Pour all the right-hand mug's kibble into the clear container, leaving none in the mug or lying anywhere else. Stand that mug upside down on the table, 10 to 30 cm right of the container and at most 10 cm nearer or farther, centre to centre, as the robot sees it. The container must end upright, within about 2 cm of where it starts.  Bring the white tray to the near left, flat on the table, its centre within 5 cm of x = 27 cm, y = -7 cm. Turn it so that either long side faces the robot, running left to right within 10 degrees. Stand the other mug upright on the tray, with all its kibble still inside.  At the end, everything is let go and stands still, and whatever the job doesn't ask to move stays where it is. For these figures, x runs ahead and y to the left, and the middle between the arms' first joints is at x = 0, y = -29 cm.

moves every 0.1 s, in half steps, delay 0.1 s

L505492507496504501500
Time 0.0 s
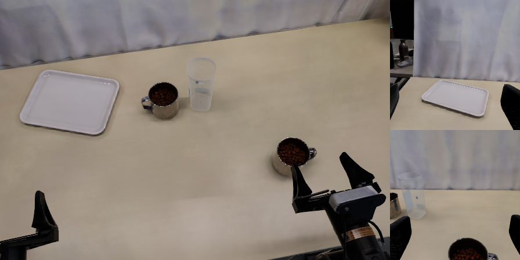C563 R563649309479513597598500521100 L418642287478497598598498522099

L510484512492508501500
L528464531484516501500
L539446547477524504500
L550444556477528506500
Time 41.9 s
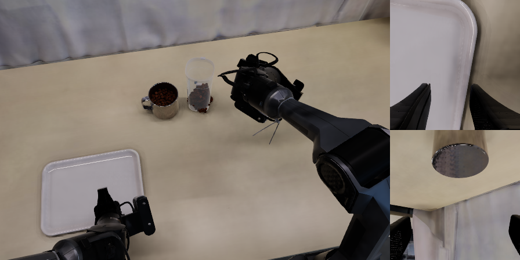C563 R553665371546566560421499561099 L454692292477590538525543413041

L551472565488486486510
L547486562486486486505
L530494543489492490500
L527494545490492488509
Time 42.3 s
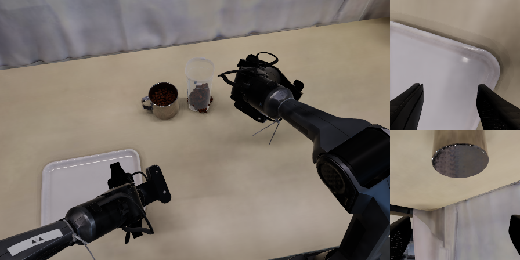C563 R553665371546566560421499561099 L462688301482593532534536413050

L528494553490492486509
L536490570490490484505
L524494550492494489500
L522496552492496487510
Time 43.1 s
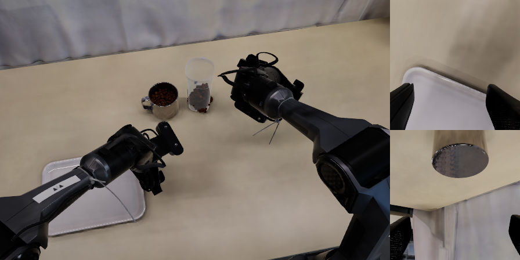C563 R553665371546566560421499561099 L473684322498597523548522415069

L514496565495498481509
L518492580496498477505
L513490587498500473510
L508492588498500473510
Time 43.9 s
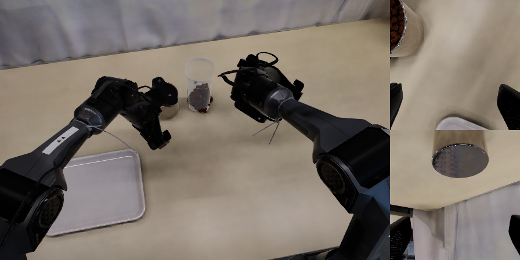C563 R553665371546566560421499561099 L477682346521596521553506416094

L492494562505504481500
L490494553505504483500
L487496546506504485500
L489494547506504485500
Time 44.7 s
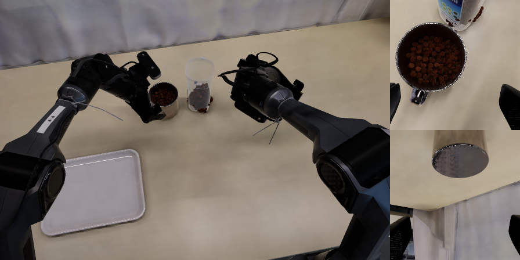C563 R553665371546566560421499561099 L474680363540588525552501415096

L491498521503502492500
L489498520503502492500
L489498520505502495500
L489498520505502495500
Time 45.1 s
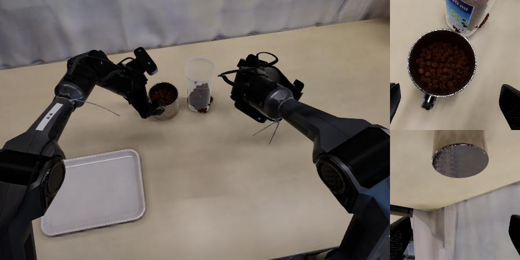C563 R553665371546566560421499561099 L473679366543586526552501414096

L492498515
L492500511
L493500507
L495500505
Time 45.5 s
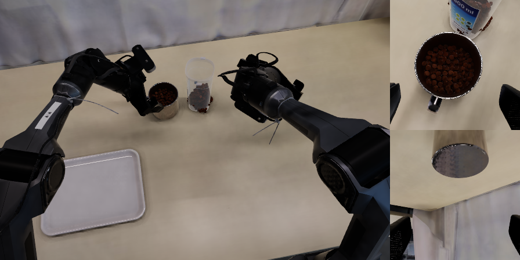C563 R553665371546566560421499561099 L473679368544585527551501414096

L493502505
L493502505
L495502505
L497500504
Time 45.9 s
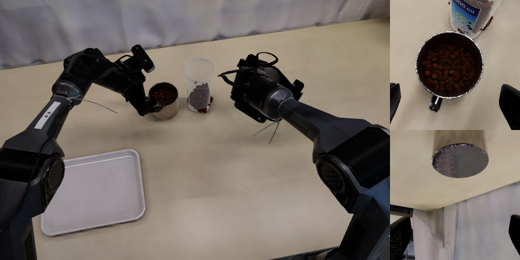C563 R553665371546566560421499561099 L472679368545585527551501414096

hold
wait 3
L506510503
L511522506
L522540512
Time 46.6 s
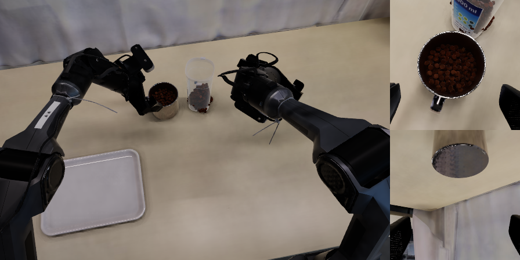C563 R553665371546566560421499561099 L472680368545585527551501414096

L528548516
L531544519
L530536517
L526526516
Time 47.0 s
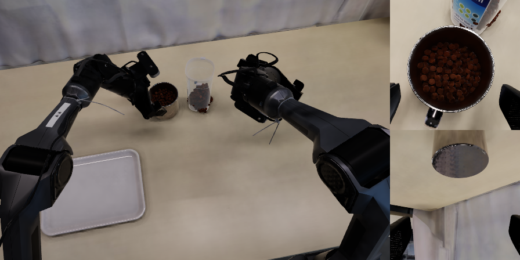C563 R553665371546566560421499561099 L475689370545586525551499414096

L524520516
L520516515
L520514513
L517510511
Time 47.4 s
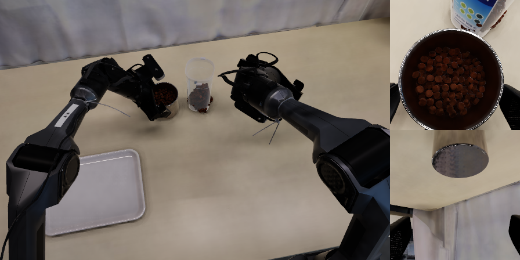C563 R553665371546566560421499561099 L477692371545586525550499414096

L517510509
L517510509
L517510511
L515506508
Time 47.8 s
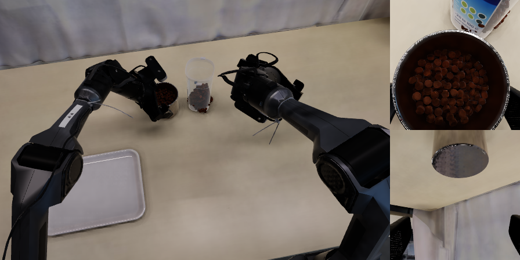C563 R553665371546566560421499561099 L478694372545586525550500413096

L513502508
L511498506
L509496505502496498464
L509496505502496498464
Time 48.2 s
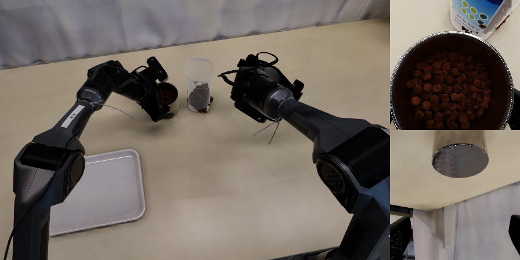C563 R553665371546566560421499561099 L479695372545586525550500413082

L509498505502496498479
L507498505502498498482
L506498503502500498482
L504498501502500500482
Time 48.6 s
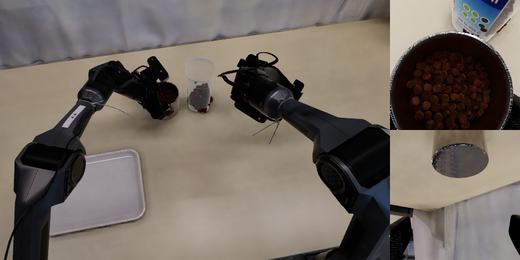C563 R553665371546566560421499561099 L479695373545585527551500414079

hold
hold
hold
hold
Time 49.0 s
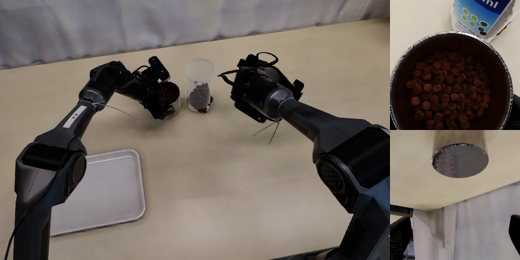C563 R553665371546566560421499561099 L480695373545585527551501414079

hold
L498488500
L496478497
L495454495
L493428493
L481418477502500500490
L469414465504498499490
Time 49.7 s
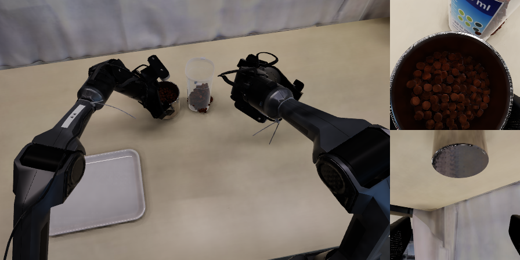C563 R553665371546566560421499561099 L480690371545586526551499414079

L455440450504494499490
L444468443504492501490
L444484447504490501490
L444490447506492499490
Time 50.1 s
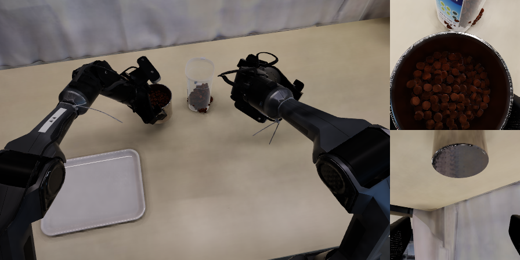C563 R553665371546566560421499561099 L473684360543587526554498416079

L444488445506492499490
L444486445508492499490
L444488443506490499490
L442488442506490499490
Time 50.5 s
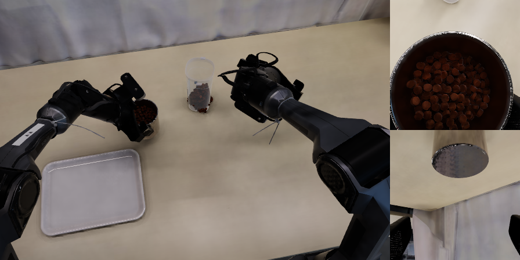C563 R553665371546566560421499561099 L465685348542586528558498418079

L443492440506492499490
L443492440506492499490
L445494441506492499490
L445494439504492499490
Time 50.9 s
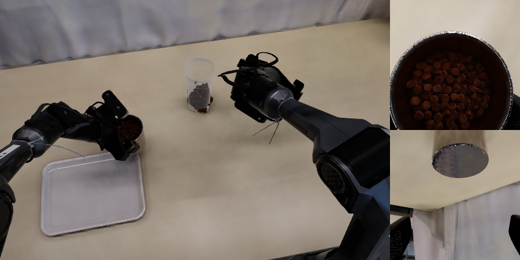C563 R553665371546566560421499561099 L457685338541586530561499421079

L445494439504492501490
L445496437504492501490
L447496437504492501490
L464494460
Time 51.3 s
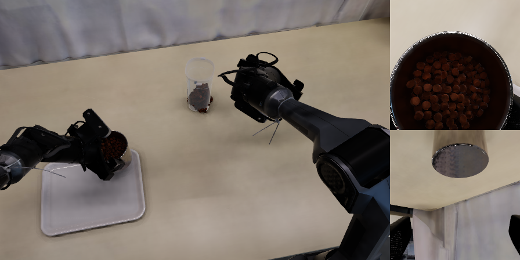C563 R553665371546566560421499561099 L448685325539586533565499424079

L469494467
L470494469504496499490
L471496465
L474496470
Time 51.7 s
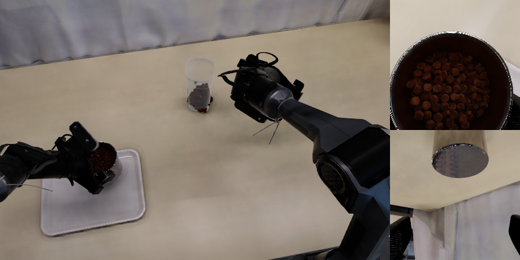C563 R553665371546566560421499561099 L443685319538586535567500426079

L479496477502498498490
L482494483
L486494486
L488494486
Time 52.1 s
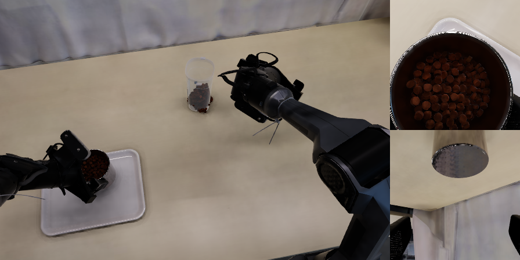C563 R553665371546566560421499561099 L440686315538586536568501427079

L490494486500500498490
L490494484
L492496485
L496496487
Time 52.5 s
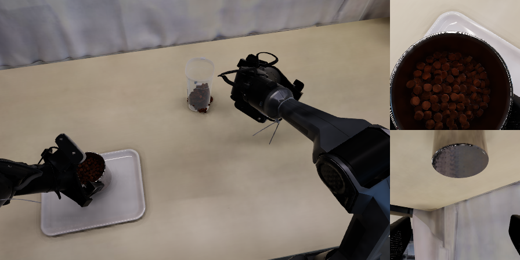C563 R553665371546566560421499561099 L437686313536586537569502428079

L501494492
L505494495
L507494497
L505494497
L505494495
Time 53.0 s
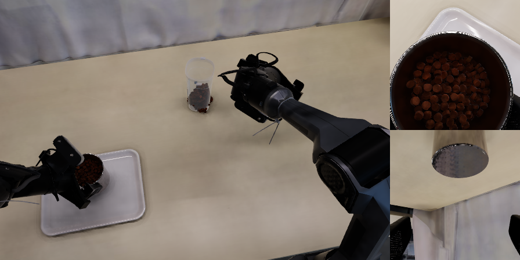C563 R553665371546566560421499561099 L437686313536586537569502428079

L505494497
L504494499
hold
hold
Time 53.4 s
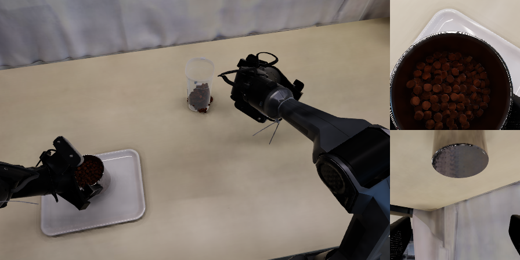C563 R553665371546566560421499561099 L438685312538585536568500427079

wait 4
L498504502
L500510502
L500522502
L498532502500498502490
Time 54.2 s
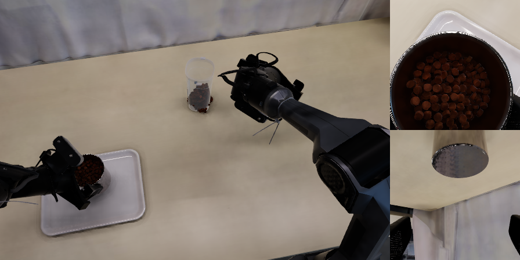C563 R553665371546566560421499561099 L438685313539584537568501427079

L496536499
L496536497
L497534495
L497532493
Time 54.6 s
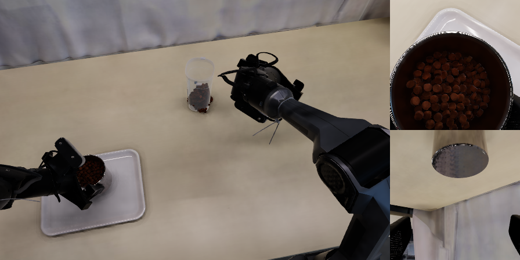C563 R553665371546566560421499561099 L438689313538584538569501428079

L499532494
L499528494
L497528493
L499528494
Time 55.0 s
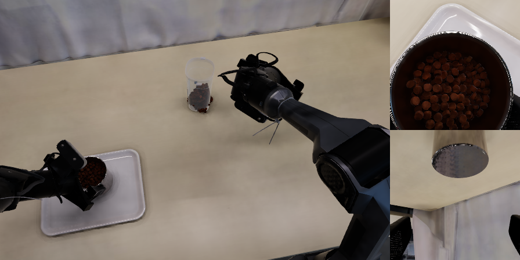C563 R553665371546566560421499561099 L437691313538584538569502428079

L499524492
L499520492
L499516492
L499516492
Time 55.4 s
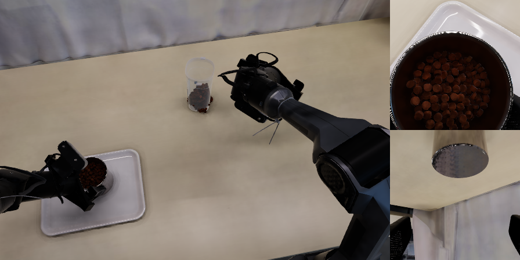C563 R553665371546566560421499561099 L437692314538584538569502428079

L500514490
L500514490
L499512492
L501508496
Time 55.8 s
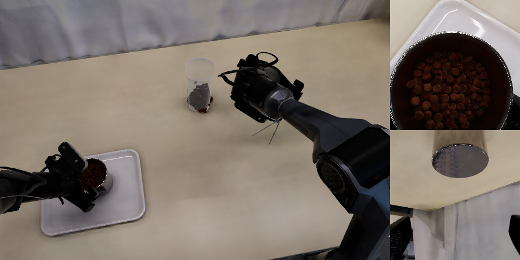C563 R553665371546566560421499561099 L437694313537585537570501428079

L500504498
hold
hold
L502502498498500500522
L502502498498500500522
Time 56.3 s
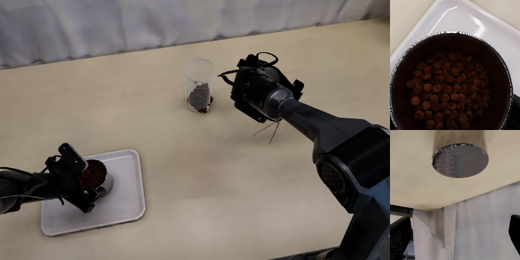C563 R553665371546566560421499561099 L437694313537585537569501428084

L500502498500500500516
hold
hold
hold
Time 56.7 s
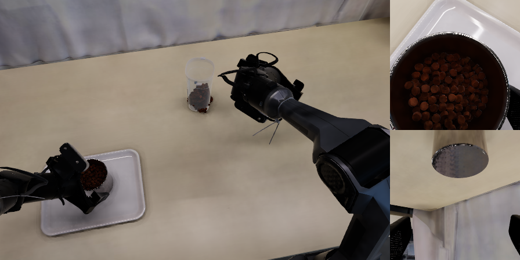C563 R553665371546566560421499561099 L437694313537585537569501428099

hold
L498498500
L496494497
L491474493
L486452486
L479424479
L476404474
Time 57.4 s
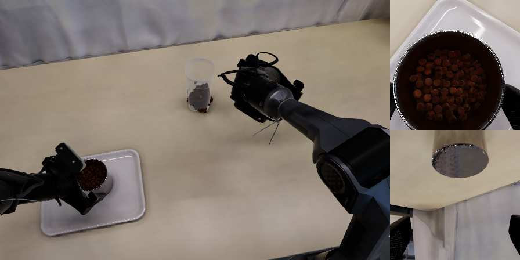C563 R553665371546566560421499561099 L435689311537585537570502428099

L476392474
L478388472
L483406477
L487426480
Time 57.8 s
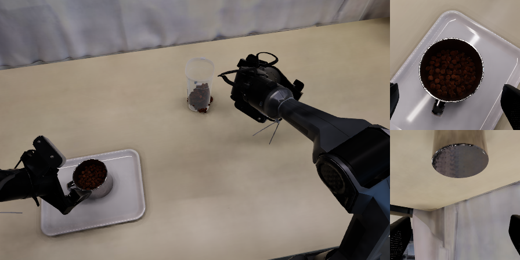C563 R553665371546566560421499561099 L432672308538584538569502428099

L492458487
L495476491
L497488495
L498490498
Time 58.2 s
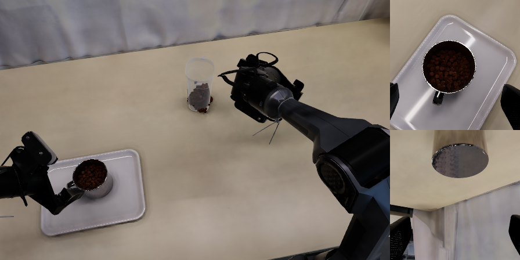C563 R553665371546566560421499561099 L431668306538585537569500428099

L498490500
L496490499
L498490500
L498494500
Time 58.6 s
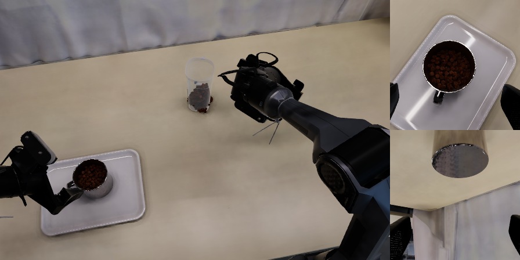C563 R553665371546566560421499561099 L431667306538585537569501428099

hold
hold
hold
hold
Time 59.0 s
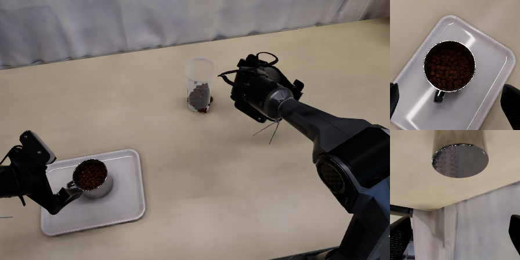C563 R553665371546566560421499561099 L431667306538585537569501428099

hold
hold
hold
hold
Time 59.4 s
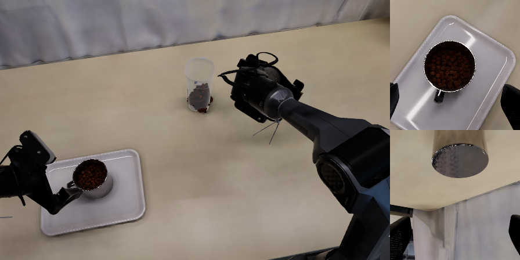C563 R553665371546566560421499561099 L431667306538585537569501428099

hold
hold
hold
hold
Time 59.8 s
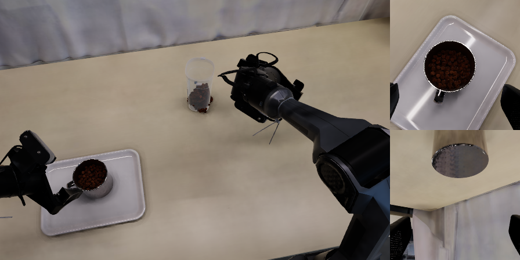C563 R553665371546566560421499561099 L431667306538585537569501428099

hold
hold
hold
hold
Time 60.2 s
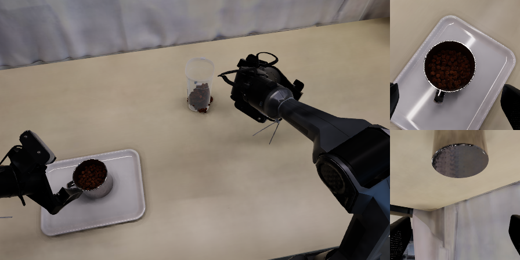C563 R553665371546566560421499561099 L431667306538585537569501428099

done
